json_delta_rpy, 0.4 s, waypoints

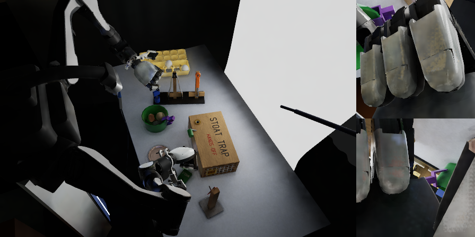R 315 -152 29, 0 0 -100, -87 -50 0, 69, tips 31 120 71, 34 25 78, 22 72 5, 35 72 -11, 51 70 -24. L 345 278 138, 0 0 -100, 26 -96 0, 28, tips 37 -99 72, 37 -44 73, 19 -71 12, 34 -70 -2, 41 -78 -26. Camera 122 -570 1023, 22 56 -80, 93 -37 0

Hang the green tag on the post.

{"right": {"position": {"x": -0.7, "y": 0.2, "z": -14.8}, "rotation": {"roll": -0.1, "pitch": 0.2, "yaw": 0.1}, "grip": 0.80, "thumb": {"thumb_x": 0.2, "thumb_y": -0.8, "thumb_z": 0.0}, "index": {"index_x": 0.1, "index_y": 0.8, "index_z": -0.1}, "ring": {"ring_x": -0.1, "ring_y": 0.0, "ring_z": -0.1}}, "left": {"position": {"x": 0.2, "y": 0.2, "z": 0.1}, "rotation": {"roll": 0.0, "pitch": -0.1, "yaw": 0.0}, "grip": 0.36, "thumb": {"thumb_x": 0.1, "thumb_y": 0.4, "thumb_z": -0.1}, "index": {"index_x": 0.0, "index_y": -0.6, "index_z": -0.2}}}
